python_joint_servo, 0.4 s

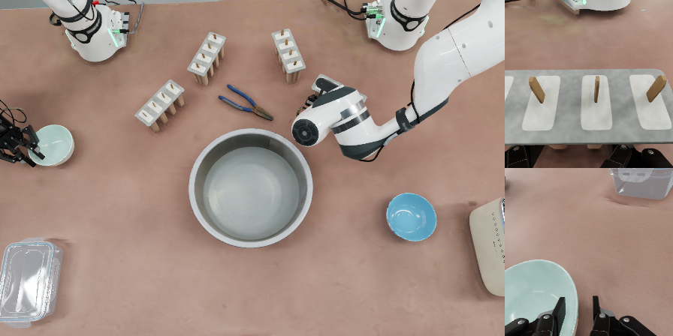R joints -15 22 -21 -142 85 124 -140, 438 -662 38, 51 55 -67, 58 -79 -21, 34. L joints 15 57 -58 -115 35 94 145, 276 276 31, -60 39 -70, 55 84 0, 71. Camera 830 29 1042, -32 -2 -95, 2 100 -3
right.servo_j([-0.269, 0.390, -0.365, -2.473, 1.478, 2.169, -2.444])
right.gripper.move(0.034)
left.servo_j([0.268, 0.994, -1.015, -2.006, 0.617, 1.636, 2.529])
left.gripper.move(0.071)

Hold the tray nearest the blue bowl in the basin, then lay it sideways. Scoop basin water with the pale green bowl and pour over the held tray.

right.servo_j([-0.269, 0.374, -0.367, -2.483, 1.476, 2.169, -2.443])
right.gripper.move(0.035)
left.gripper.move(0.072)
